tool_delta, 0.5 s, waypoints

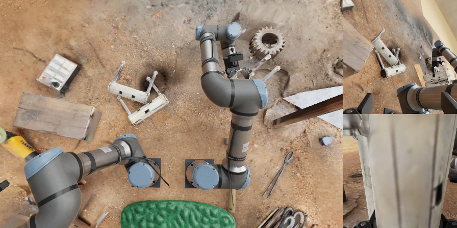R 354 1090 393, 21 26 -94, -98 0 -21, 72. L -600 779 -82, 57 47 68, 61 -79 3, 88. Camera 1257, -1 98 21, 100 1 0

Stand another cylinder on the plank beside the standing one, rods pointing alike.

R495500501500499501460 L500500500500498500500
